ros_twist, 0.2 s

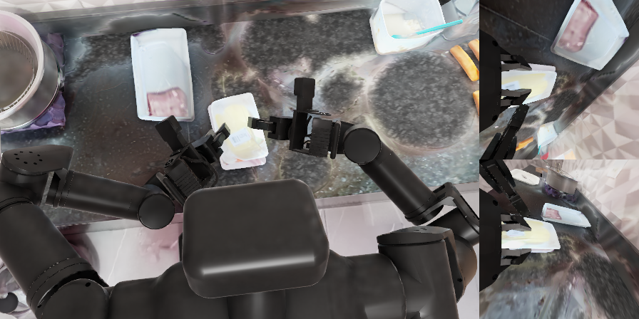R 384 -69 72, 42 60 -69, 10 -78 -62, 40. L 368 40 71, 66 -41 -63, 10 -78 61, 41. Camera 100 11 1014, 19 -2 -98, -10 -99 0

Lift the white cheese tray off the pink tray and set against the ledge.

right_twist: {linear: {x: 0.003, y: 0.001, z: 0.002}, angular: {x: 0.00, y: 0.00, z: 0.00}}
right_gripper: {position: 0.040}
left_twist: {linear: {x: 0.001, y: 0.003, z: 0.006}, angular: {x: 0.00, y: 0.00, z: 0.00}}
left_gripper: {position: 0.040}
